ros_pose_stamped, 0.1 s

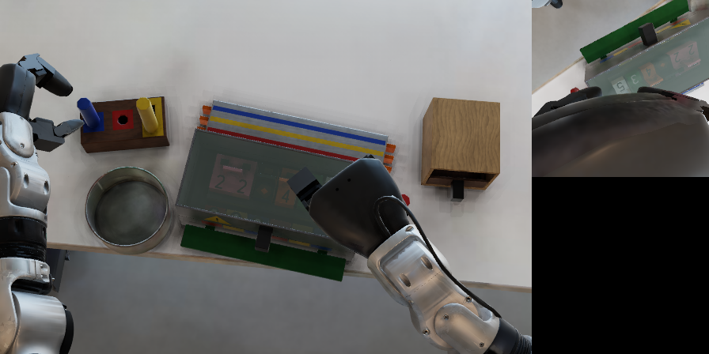R 278 -42 154, 11 17 -98, 56 80 20, 35, tips -30 60 135, -30 99 127, -56 38 53. L 405 273 105, 27 -65 -71, 92 40 -1, 35, tips 30 60 129, 31 102 126, 58 42 50. Camera 44 21 1020, 30 2 -95, 5 -100 0
right_pose: {position: {x: 0.2778, y: -0.0424, z: 0.1539}, orientation: {x: 0.297, y: 0.949, z: 0.100, w: 0.027}}
right_gripper: {position: 0.0346}
right_thumb: {thumb_x: -0.0300, thumb_y: 0.0603, thumb_z: 0.1350}
right_index: {index_x: -0.0295, index_y: 0.0989, index_z: 0.1267}
right_middle: {middle_x: -0.0561, middle_y: 0.0382, middle_z: 0.0529}
left_pose: {position: {x: 0.4045, y: 0.2728, z: 0.1049}, orientation: {x: 0.506, y: 0.773, z: -0.215, w: 0.318}}
left_gripper: {position: 0.0352}
left_thumb: {thumb_x: 0.0297, thumb_y: 0.0600, thumb_z: 0.1286}
left_index: {index_x: 0.0311, index_y: 0.1025, index_z: 0.1255}
left_middle: {middle_x: 0.0583, middle_y: 0.0424, middle_z: 0.0504}

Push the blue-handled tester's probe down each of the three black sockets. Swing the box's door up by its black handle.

right_pose: {position: {x: 0.2744, y: -0.0181, z: 0.1420}, orientation: {x: 0.231, y: 0.967, z: 0.056, w: 0.087}}
right_gripper: {position: 0.0415}
right_thumb: {thumb_x: -0.0299, thumb_y: 0.0609, thumb_z: 0.1349}
right_index: {index_x: -0.0294, index_y: 0.0985, index_z: 0.1266}
left_pose: {position: {x: 0.4049, y: 0.2731, z: 0.1059}, orientation: {x: 0.507, y: 0.772, z: -0.213, w: 0.319}}
left_gripper: {position: 0.0416}
left_thumb: {thumb_x: 0.0296, thumb_y: 0.0609, thumb_z: 0.1285}
left_index: {index_x: 0.0310, index_y: 0.1021, index_z: 0.1254}
